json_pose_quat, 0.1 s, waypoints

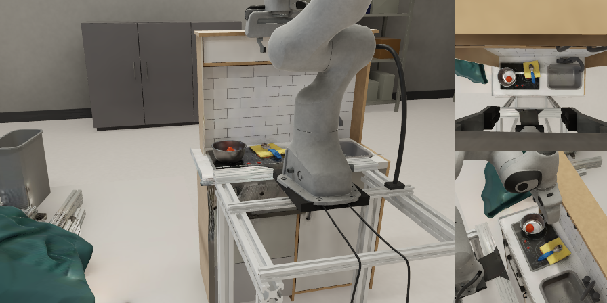R 327 -3 370, -2 -1 -100, 0 -100 1, 78. Camera -901 416 499, 92 -19 -34, -21 -98 0
{"arm": {"position": [0.327, -0.003, 0.370], "rotation": [0.007, 1.000, -0.001, -0.009], "gripper": 0.078}}

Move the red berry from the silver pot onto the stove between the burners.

{"arm": {"position": [0.329, 0.016, 0.334]}}
